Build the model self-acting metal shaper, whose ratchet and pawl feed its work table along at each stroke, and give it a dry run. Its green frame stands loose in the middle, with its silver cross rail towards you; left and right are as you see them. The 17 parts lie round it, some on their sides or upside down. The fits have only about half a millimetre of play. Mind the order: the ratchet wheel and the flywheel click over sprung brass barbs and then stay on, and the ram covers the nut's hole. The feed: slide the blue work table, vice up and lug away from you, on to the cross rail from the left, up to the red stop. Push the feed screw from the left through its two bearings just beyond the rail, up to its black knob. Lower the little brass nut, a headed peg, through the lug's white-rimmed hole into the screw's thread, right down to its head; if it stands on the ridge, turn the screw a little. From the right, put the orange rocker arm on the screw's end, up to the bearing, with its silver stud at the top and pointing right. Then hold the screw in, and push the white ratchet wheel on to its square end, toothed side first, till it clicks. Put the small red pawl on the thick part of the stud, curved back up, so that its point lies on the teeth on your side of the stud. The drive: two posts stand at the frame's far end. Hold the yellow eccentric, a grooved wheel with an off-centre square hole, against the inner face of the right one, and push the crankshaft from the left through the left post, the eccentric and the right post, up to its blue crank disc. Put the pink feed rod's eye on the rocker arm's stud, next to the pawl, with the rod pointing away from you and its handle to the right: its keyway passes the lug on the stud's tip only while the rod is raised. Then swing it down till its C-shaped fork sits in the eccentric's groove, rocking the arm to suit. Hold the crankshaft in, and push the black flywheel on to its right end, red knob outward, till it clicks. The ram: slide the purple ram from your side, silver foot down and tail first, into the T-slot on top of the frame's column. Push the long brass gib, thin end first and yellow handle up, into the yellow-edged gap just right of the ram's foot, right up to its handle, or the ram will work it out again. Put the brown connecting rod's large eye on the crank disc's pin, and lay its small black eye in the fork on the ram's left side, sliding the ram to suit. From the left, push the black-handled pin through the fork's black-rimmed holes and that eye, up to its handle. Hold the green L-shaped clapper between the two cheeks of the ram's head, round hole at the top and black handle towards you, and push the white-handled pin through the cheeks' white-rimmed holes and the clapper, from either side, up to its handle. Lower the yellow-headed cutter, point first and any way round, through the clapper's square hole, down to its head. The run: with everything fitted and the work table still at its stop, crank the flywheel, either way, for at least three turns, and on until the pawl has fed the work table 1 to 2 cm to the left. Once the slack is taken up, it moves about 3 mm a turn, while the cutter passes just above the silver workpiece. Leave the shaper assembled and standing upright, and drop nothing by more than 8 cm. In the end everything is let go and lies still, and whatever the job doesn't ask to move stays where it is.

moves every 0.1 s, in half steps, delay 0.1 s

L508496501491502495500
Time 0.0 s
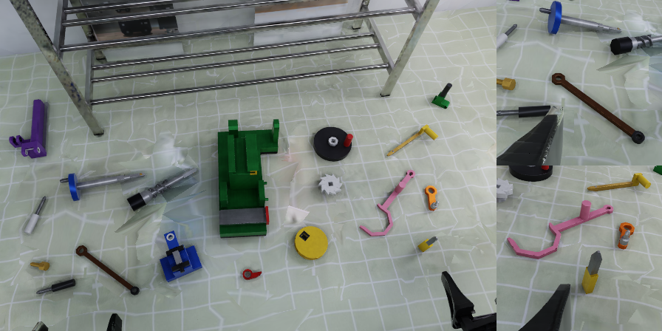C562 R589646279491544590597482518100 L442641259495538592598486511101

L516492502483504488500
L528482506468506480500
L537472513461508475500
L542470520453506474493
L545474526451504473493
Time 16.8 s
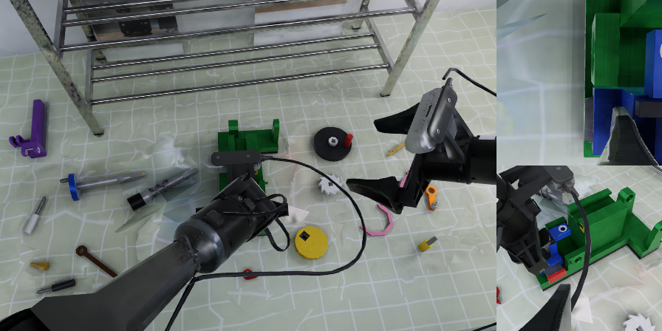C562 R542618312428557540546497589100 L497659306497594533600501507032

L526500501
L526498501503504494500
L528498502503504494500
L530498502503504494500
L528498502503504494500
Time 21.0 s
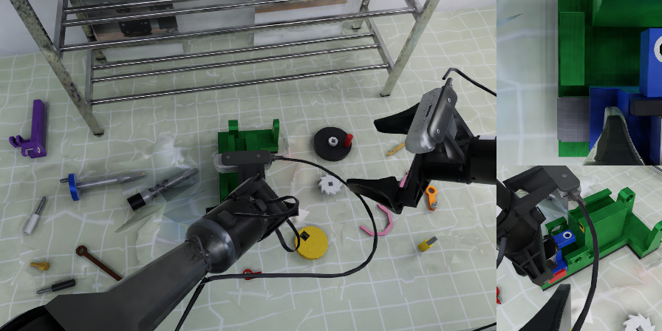C562 R542618312428557540546497589100 L501658306498594533600500506041

L502442482500500498500
L502440482501498496500
L485456492497486492500
L470474500492474487500
L449486505487458478500
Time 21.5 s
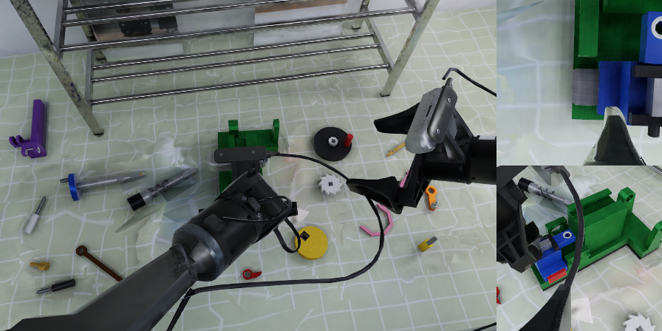C562 R542618312428557540546497589100 L499650302498595531599499510041

L432492509485446474500
L422494508482436469500
L419498504478430467500
L421500502476426465504
L425500500477426463500
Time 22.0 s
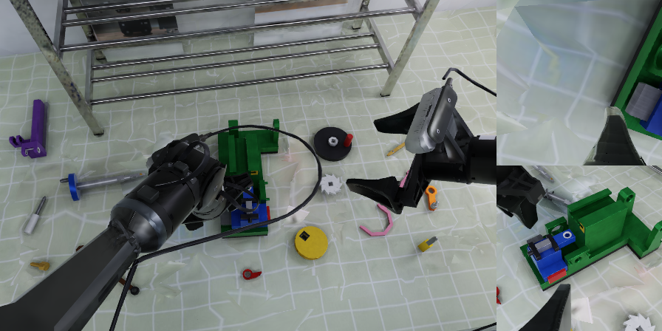C562 R542618312428557540546497589100 L485650303505598520585485550041

L430500499479426461500
L432498499481426461500
L435496502481426461500
L437494506483426459500
L438492508483426459500
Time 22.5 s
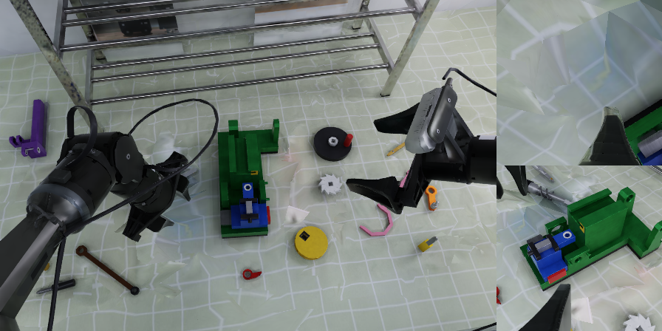C562 R542618312428557540546497589100 L469651304522597513542479588044

L438492510485426458500
L438492512485426458500
L436492514488426456500
L433496517488426456500
L433500519488426456500
